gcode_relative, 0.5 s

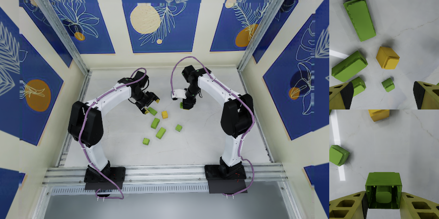R 351 -119 115, -1 22 -97, 100 -4 -2, 31. L 344 63 116, 9 -43 -90, 57 -72 40, 63. Camera -113 -5 851, 51 0 -86, -2 -100 -1

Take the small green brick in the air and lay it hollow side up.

T1 G91 G1 X3.8 Y-18.8 Z-17.3 A-11.8 B1.8 C1.5 S21.1
T2 G91 G1 X10.5 Y7.0 Z-8.7 A15.9 B5.7 C6.4 S63.5
